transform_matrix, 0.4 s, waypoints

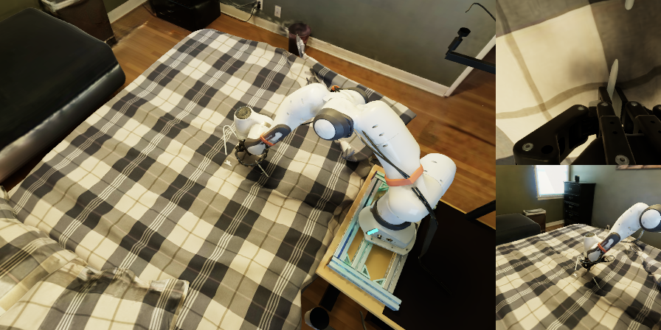R 691 -53 27, 4 -12 -99, 23 97 -11, 10. Camera 228 586 1203, 29 -41 -86, -81 -58 0
matrix: -0.973 0.230 0.036 0.691 0.224 0.967 -0.118 -0.053 -0.062 -0.106 -0.992 0.027; gripper: 0.010

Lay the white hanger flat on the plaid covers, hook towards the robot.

matrix: -0.966 -0.256 0.029 0.682 -0.257 0.958 -0.123 -0.022 0.004 -0.126 -0.992 0.022; gripper: 0.011
